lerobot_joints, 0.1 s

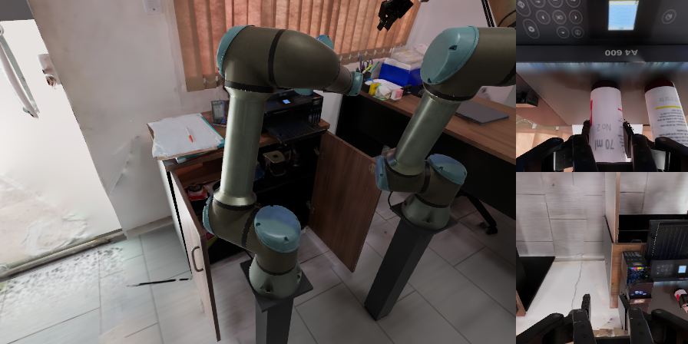R joints 57 -106 78 -83 -76 -33, 455 -366 765, 42 2 -91, -6 100 0, 35. L joints 37 -72 94 -155 -46 -37, 674 -58 563, 85 3 -53, -4 100 -1, 37. Camera -416 548 944, 73 -33 -59, -41 -91 0
{"right_j1.pos": 56.7, "right_j2.pos": -106.0, "right_j3.pos": 78.0, "right_j4.pos": -83.2, "right_j5.pos": -75.8, "right_j6.pos": -33.3, "right_grip.pos": 40, "left_j1.pos": 37.1, "left_j2.pos": -72.2, "left_j3.pos": 94.1, "left_j4.pos": -155.0, "left_j5.pos": -46.4, "left_j6.pos": -36.6, "left_grip.pos": 42}

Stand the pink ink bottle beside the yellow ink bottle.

{"right_j1.pos": 56.7, "right_j2.pos": -106.0, "right_j3.pos": 78.0, "right_j4.pos": -83.2, "right_j5.pos": -75.8, "right_j6.pos": -33.3, "right_grip.pos": 40, "left_j1.pos": 37.0, "left_j2.pos": -72.3, "left_j3.pos": 93.9, "left_j4.pos": -154.6, "left_j5.pos": -46.4, "left_j6.pos": -36.6, "left_grip.pos": 0}
